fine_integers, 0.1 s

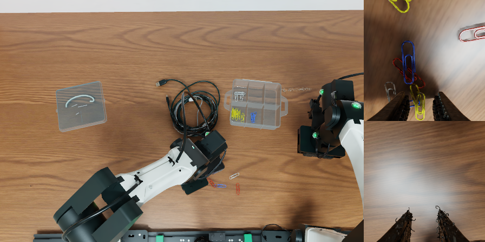R 236 -274 111, -2 0 -100, -14 -99 0, 17. L 180 41 18, -1 1 -100, -90 -44 0, 17. Camera 41 30 897, 34 3 -94, 1 -100 -3
23617,-27400,11122,-31331,2144,277,1703,18008,4066,1757,-26640,16550,235,1701

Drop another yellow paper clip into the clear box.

23609,-27396,11115,-31329,2136,300,1810,18005,4069,1748,-26640,16550,235,1657
